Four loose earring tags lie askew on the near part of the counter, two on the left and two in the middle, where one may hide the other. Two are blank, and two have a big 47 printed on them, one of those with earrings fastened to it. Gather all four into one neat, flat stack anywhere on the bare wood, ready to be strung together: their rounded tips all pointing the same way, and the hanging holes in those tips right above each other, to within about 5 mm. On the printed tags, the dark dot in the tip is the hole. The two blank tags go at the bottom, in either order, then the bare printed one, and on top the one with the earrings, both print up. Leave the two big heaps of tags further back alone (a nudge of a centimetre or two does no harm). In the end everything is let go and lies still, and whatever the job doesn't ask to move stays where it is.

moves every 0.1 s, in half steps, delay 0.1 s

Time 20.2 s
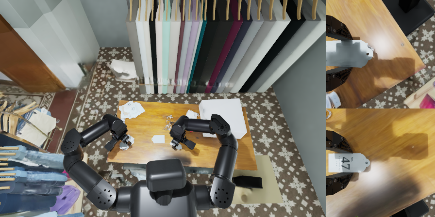C563 R530825335500600500445500416043e584712318 L435817337500600500420500560059e393714295

R504502501
R504500501502500500506
R504496501
R504488501
R502480500
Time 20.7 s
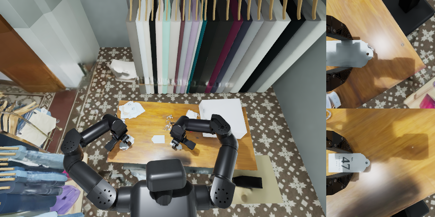C563 R531825335500600500445500417043e585711318 L435817337500600500420500560059e393714295

R498472500
R497468503
R497466505
R497466505
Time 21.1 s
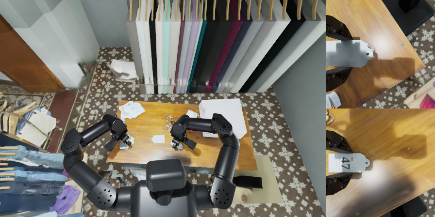C563 R531820335501600500445500417043e586709318 L435817337500600500420500560059e393714295

R497478503
R497488503
R496496501
R496496501
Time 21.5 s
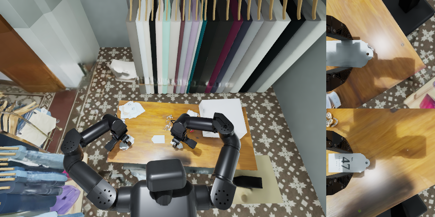C563 R531817335500600501445501416043e588707317 L435817337500600500420500560059e393714295

R496496501
R498496500
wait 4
R508498500500506502500e513504495
R531496503499526504500e547516481
R563496504499548504500e581528461
R589496502498558500500e596532447
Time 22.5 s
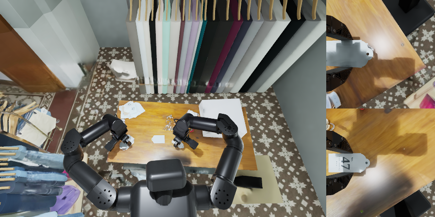C563 R540815336499600501427500431043e597710312 L435817337500600500420500560059e393714295

R593496495498554499500e589526442
R566498493498536499500e561516455
R529500493498516500500e526508480
R503502497
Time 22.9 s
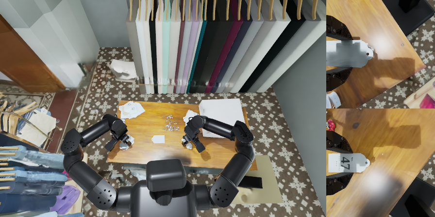C563 R551815335500600500414500448043e607713306 L435817337500600500420500560059e393714295

hold
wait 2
L509502504500502500500e505500505
L536504514501512498500e520500522
L570508529503524495500e543496541
